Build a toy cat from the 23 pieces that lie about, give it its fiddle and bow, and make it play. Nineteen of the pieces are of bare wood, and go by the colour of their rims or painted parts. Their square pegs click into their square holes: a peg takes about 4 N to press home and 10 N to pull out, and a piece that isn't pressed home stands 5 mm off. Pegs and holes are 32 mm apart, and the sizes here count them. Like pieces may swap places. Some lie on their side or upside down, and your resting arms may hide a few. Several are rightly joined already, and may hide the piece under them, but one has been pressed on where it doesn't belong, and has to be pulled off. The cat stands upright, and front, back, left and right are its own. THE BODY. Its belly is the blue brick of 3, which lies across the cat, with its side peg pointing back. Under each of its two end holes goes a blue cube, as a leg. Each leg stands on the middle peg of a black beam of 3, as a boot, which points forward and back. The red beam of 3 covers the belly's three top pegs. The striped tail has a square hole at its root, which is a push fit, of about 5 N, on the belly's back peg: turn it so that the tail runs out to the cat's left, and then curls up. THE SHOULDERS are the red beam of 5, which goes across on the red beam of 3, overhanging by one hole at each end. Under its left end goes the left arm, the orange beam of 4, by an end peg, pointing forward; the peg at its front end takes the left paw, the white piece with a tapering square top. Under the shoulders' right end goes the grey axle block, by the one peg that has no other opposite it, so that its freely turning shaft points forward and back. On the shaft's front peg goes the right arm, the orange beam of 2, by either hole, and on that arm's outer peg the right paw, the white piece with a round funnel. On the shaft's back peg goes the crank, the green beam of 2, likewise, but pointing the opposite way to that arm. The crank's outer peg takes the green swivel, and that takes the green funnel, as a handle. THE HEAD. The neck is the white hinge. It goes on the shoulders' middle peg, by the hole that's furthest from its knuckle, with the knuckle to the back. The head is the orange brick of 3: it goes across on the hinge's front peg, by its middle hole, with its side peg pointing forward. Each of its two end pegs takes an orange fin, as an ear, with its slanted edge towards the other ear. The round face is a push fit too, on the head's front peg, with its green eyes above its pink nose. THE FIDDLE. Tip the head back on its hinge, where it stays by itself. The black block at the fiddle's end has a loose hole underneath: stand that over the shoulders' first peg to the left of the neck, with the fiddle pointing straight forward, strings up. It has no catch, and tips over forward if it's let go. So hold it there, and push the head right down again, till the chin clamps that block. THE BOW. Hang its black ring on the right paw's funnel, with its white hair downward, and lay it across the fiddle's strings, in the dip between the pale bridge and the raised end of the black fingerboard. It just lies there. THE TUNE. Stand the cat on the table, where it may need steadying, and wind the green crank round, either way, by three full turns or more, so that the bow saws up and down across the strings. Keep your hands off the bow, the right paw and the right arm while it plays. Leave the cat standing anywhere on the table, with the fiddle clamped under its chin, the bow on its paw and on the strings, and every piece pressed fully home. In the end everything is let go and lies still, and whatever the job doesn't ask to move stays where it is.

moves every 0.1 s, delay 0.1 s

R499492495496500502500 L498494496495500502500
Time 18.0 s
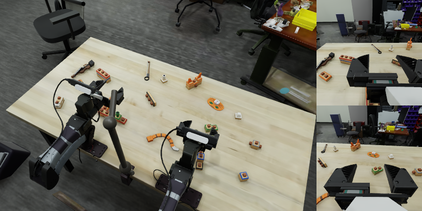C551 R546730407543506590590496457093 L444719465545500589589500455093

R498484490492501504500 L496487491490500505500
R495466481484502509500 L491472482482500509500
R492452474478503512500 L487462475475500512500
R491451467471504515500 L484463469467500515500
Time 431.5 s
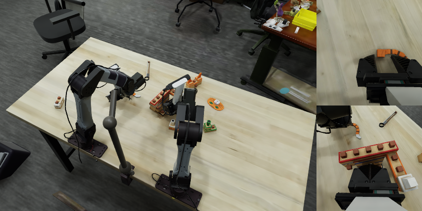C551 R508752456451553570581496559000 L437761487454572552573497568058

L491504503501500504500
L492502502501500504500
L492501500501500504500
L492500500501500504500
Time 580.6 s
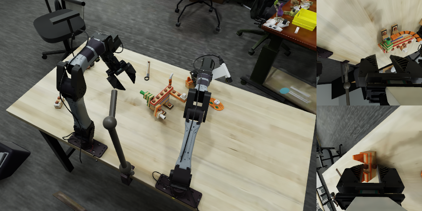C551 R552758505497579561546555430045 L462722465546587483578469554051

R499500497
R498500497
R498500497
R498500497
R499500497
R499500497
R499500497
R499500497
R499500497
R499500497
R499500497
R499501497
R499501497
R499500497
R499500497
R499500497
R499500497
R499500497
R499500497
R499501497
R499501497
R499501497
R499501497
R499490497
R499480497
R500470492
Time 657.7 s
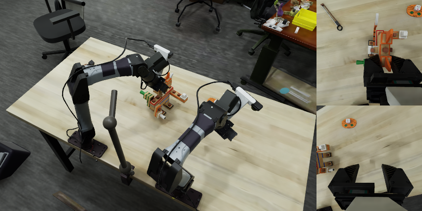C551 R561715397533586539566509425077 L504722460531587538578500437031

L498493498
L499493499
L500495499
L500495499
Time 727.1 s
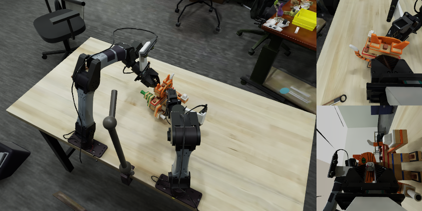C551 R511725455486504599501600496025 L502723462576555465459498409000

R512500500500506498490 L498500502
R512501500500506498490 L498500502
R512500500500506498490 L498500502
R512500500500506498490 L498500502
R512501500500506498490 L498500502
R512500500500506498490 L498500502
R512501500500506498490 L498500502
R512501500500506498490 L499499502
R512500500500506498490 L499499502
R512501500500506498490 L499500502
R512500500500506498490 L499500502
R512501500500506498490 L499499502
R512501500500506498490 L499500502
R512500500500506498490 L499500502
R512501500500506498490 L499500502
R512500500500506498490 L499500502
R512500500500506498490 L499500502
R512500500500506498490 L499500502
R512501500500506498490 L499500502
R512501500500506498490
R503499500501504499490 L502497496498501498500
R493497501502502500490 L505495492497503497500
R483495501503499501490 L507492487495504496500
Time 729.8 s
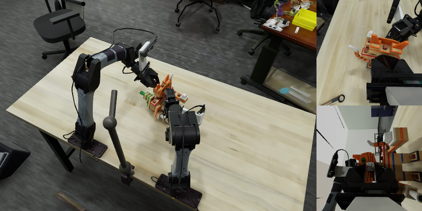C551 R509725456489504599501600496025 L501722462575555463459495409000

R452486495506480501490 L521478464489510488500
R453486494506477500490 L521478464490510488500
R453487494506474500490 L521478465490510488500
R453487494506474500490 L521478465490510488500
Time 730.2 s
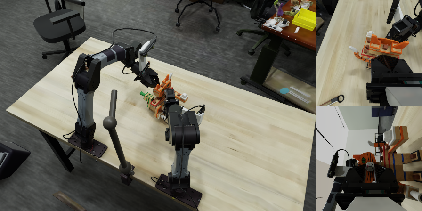C551 R509725456488504599501600496025 L501722462575555463459495409000

R453486494506475500490 L521478465490510488500
R452486494506484500490 L521478465490510488500
R452485495505491501490 L521478466490510488500
R453485495505491501490 L521478466490510488500
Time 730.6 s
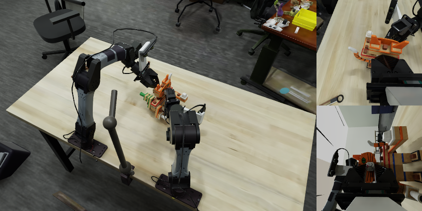C551 R509725456488503599500600497025 L501722462575555463460495409000

R454486495505489501490 L522478465491510487500
R455485494505482498490 L523477464491511487500
R456485494503477496490 L523478463491511487500
R455486494506476500490 L522478462490511488500
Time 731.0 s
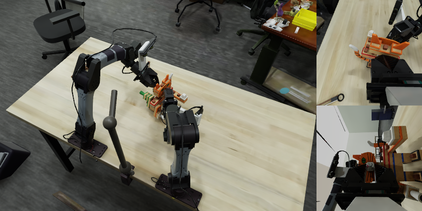C551 R508725456493504600500600496025 L501723462576555464460495408000

R454487494509476503490 L522478463491511488500
R454487494508478502490 L522478463491511488500
R454485494506478500490 L522478464491511488500
R454485493504478498490 L521478463490511488500
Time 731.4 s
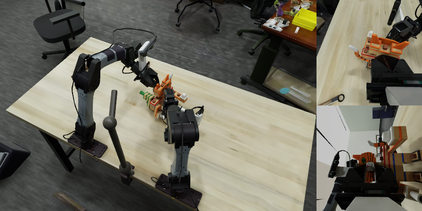C551 R508725457491502600499600498025 L501722463576554464460495409000

R454486493504478498490 L521478462490511488500
R454486493505479498490 L522478463490511488500
R453486493505479499490 L522478463491511488500
R454486493505479499490 L522478463491511488500
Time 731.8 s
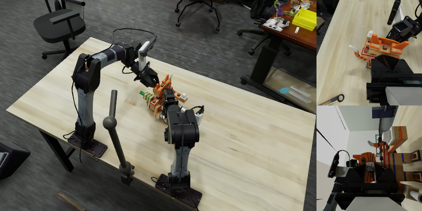C551 R508725457490503600499600497025 L501722462576554464460495409000

R454486493505479499490 L522478463491511488500
R454486493505479499490 L522478463491511488500
R454486493505479499490 L521478463491511488500
R454486493505479499490 L522478463491511488500
R454486493505479499490 L522478463491511488500
R470490495504486499490 L515485476495507492500
R486494497502493499490 L509492489499504495500
R496496499501498499490 L505496496501502497500
R506499500501502499490 L501501504504501499500
R505499500501502499521 L494498508502500500500
R504499500501502499521 L486495513500499501500
R506499490500502499519 L470492522495493505500
R510500481500504499500 L455492529491487509500
R518500465496507492500 L438502531488481514500
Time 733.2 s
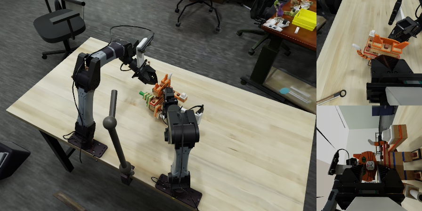C551 R507725456488503599500600497045 L497719467577554466464493407000

R525500453492510485500 L428512530487479517500
R538498449486512475500 L422522528488477519500
R550502449479514468500 L420525527490477520500
R559519452469515463500 L419526526492477520514
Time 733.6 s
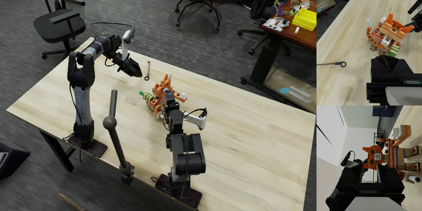C551 R510715441490503599512599498045 L476719481578558479489480403000

R560537454460514462500 L419527524492478520507
R559544455453511463500 L418527524493478519511
R559544451450508465500 L418527525494478518505
R557540446448506468500 L417527527495478517514
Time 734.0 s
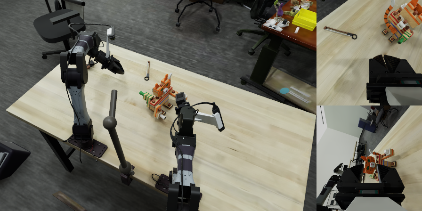C551 R530710428512530595546583468045 L449725493573568498521474406014

R555534442448503471500 L417527529496479517509
R552528437449501474500 L417526531498480516512
R551524434450500477500 L417525532500480515508
R543524431452498481500 L417525532500481514513
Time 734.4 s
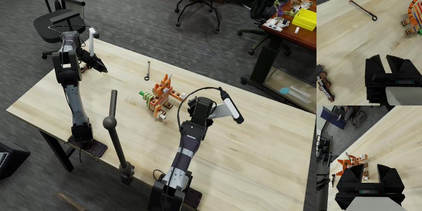C551 R545710416527557577559553440045 L428730503566574511543474413028

R537519430455497484500 L416525532500481514509
R529516434460497487500 L416524533500482512511
R525510437465498488500 L416524532500482511507
R520509446470499490500 L419523530499484510500
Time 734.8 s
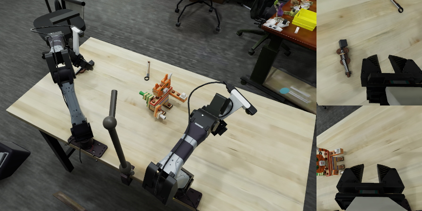C551 R556712401534578553566520427045 L403735515557578525562480424043

R519508453474500492500 L423522527498486509500
R514508466480501494500 L434521522497489507500
R512507475486502495500 L443521515496491506500
R509506482490502496500 L462524507494494504500
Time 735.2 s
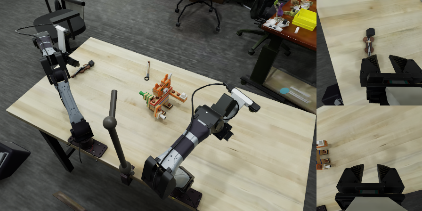C551 R559712391537584539569503427045 L380739527549579537573486433045

R509504486493503496500 L475526502494496504500
R510503487494504496500 L489527497494498504500
R510503488494504497500 L494526497495499504500
R510503488494505497500 L496524498495499505500
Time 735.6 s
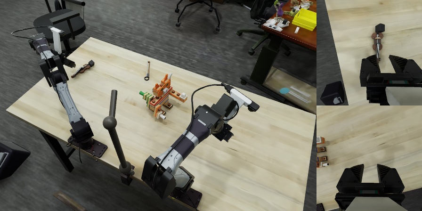C551 R558713390537585537570501429045 L375746529549579536576483437045

R510502488494505497500 L494517500497499506500
R511502489495505496500 L493512500498499506500
R511502489495505496500 L493509499498500506500
R511502489495505496500 L493506498498500506500
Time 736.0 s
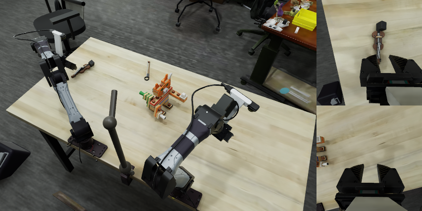C551 R558713390536585537570501429045 L375749530549579536576482437045

R511502489495505496500 L493506497498500506500
R511502489495505496500 L493505497498500506500
R511502489495505496500 L493506497498500506500
R509502491496504497500 L493506497497499506500
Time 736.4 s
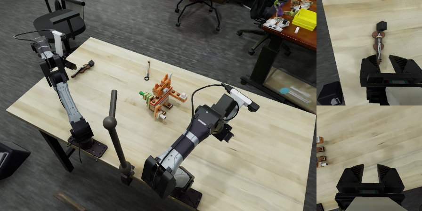C551 R559713389538585535569499428045 L375749530549579537576482437045

R507502493497503498500 L493506497497499506500
R504502496498502499500 L493505496497500506500
R503502497 L493506496497500506500
R502502498 L493505496498500506500
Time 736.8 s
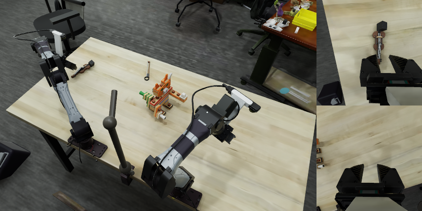C551 R561713388540585533567497426045 L375749530548579537576482438045

R501502498 L493505497498500506500
R501502499 L493506496497500506500
R501501499 L493505496497500506500
R501502499 L493505496498500506500
R501502499 L493505497498500506500
R501502499 L493505497498500506500
R501502499 L493504497498500506500
R501502499 L493504496498500506500
R501502499 L493504496498500506500
L493504496498500506500
L493504496498500506500
L493504496498500506500
L494502497498500505500
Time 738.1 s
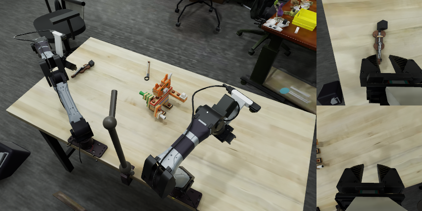C551 R561713387541585532567496426045 L374750530548580536576482438045

L495498499499500504500
L497496500500500503500
L498495501
L498495502
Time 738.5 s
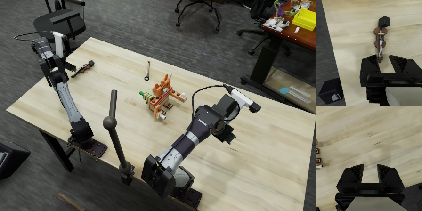C551 R561713387541585532567496426045 L373752529545582534577483438045

L499494501
L499494501
L502501503501500502500
L503508504501500503500
L505513505501500504500
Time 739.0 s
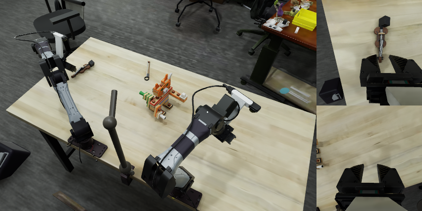C551 R561714387541585532567496426045 L374754529545583533577483438045

L504511508502500505500
L502505510504500505500
L499502511505499505500
L499500509504499504500
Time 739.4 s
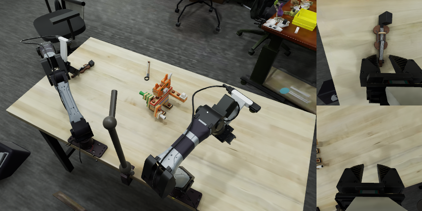C551 R561714387541586532567496426045 L377761529544584532576483438045

L499499508504499503500
L499498508503499502500
L500498506503499502500
L500496505502499502500
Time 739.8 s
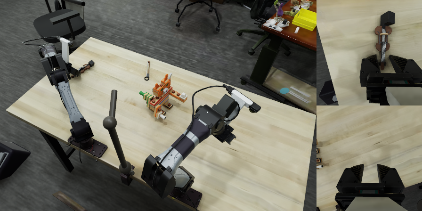C551 R561714387541586532567496426045 L377763531543584534577486438045

L500496503
L500496503
L499496502
L499496501
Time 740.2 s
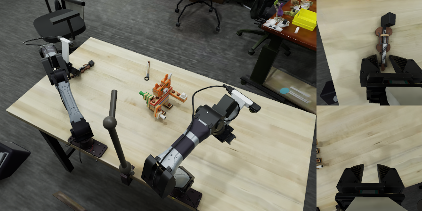C551 R561714387541586532567496426045 L377763531542584534577486438045

L499496501
L499496501
L499496501
L499496501
L499496501
L499496501
L499496501
L499496501
L499496501
L499496501
L500496501
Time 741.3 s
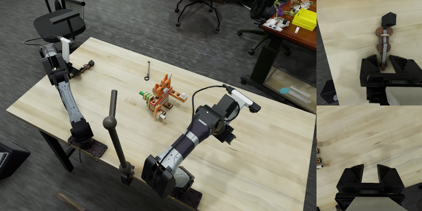C551 R561714387541586532567496426045 L377763531542584534577487438045

L500497501
L500497501
L500496501
L500496501
L500496501
L500496501
L500496501
L500497501
L500497501
L500498501501500500460
L501498501501500500460
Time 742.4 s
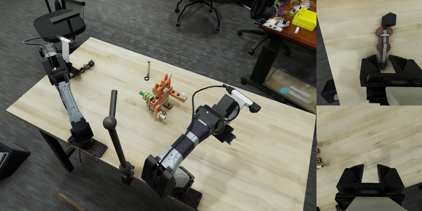C551 R561714387541586532567496426045 L377763532541584534578487438024

L501499501501500500477
L501499500501500499491
L501500501501500499491
L501499501501500499491
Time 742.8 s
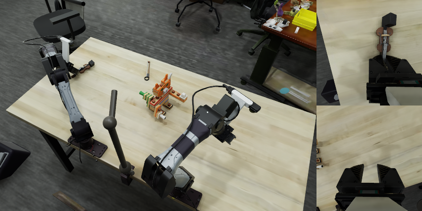C551 R561714387541586532567496426045 L377762531541584535578488438011

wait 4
L501488500
L501478500
L503457501502499499491
L505438502505497499491
L521425504509498500491
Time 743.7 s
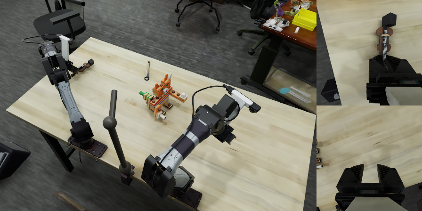C551 R561714387541586532567496426045 L377755532540584536578488439011

L538420505511500500491
L553424507513503500491
L561434508512505498491
L560443509512505497491
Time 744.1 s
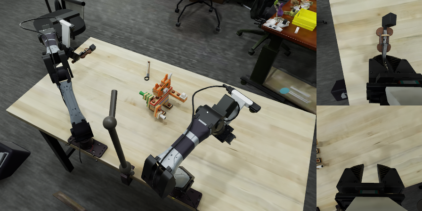C551 R561714387541586532567496426045 L390728533538580547577501436011

L556446512512504497491
L554445512512504497491
L555441513513505497491
L557437512515505496491
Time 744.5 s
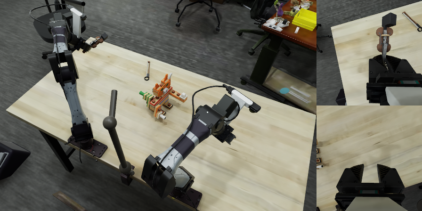C551 R561714387541586532567496426045 L407713534541575552573506432011

L559435509516505496491
L562436503516505494491
L565437502517505494491
L567442498517505492491
